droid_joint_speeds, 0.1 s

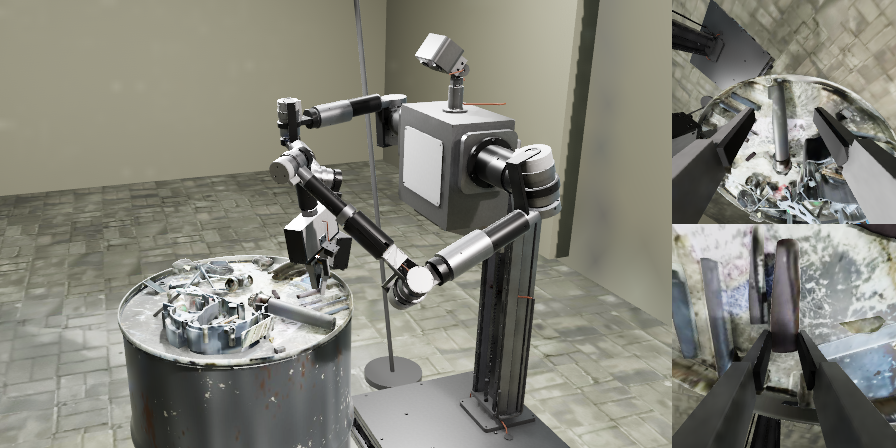R joints -4 104 -2 -72 77 85 72, 411 69 27, 17 4 -98, 25 -97 0, 20. L joints 18 79 -51 -75 114 -131 -2, 477 268 153, -16 -6 -99, 73 66 -16, 51. Camera 953 1677 824, -32 -88 -34, -94 34 0

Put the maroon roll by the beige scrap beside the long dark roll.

[-0.18, -0.03, 0.11, -0.01, -0.24, 0.08, -0.04, 1.00, 0.00, 0.00, 0.00, 0.00, 0.00, 0.00, 0.00, 0.39]
